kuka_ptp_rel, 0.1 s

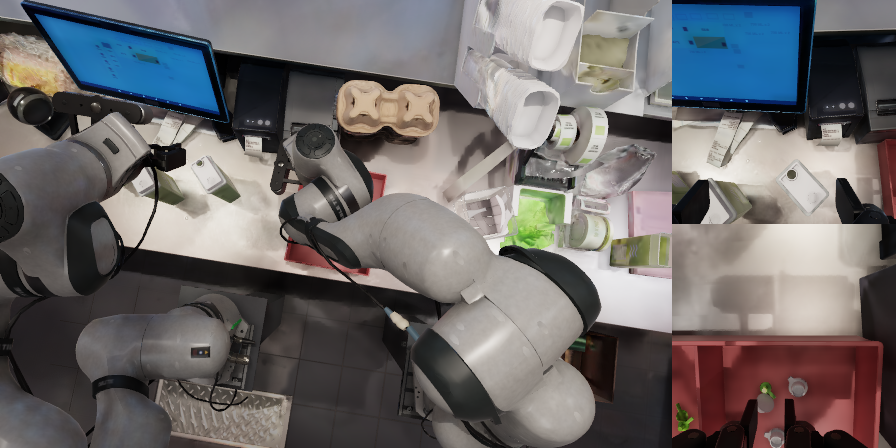R joints 38 21 8 -127 1 146 -43, 369 90 72, -6 2 -100, 100 -5 -6, 23. L joints 8 -63 3 -162 -1 126 11, 348 366 395, 46 2 -89, 0 -100 -3, 89. Camera 183 15 1104, 11 2 -99, 16 -99 0

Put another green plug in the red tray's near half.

R: PTP_REL {A1 0.13, A2 -0.01, A3 -0.14, A4 -0.01, A5 0.13, A6 -0.02, A7 -0.06}
R: GRIP(22.0)
L: GRIP(89.0)
